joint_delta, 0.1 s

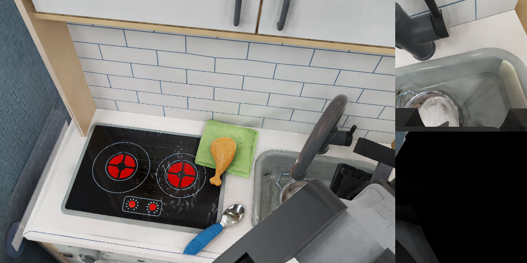R joints -46 135 90 -18 -28 -25, 386 -315 29, 61 3 -79, -18 -97 -17, 39. Camera 95 -108 679, 55 8 -83, 15 -99 0

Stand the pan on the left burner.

R503519509498496501499
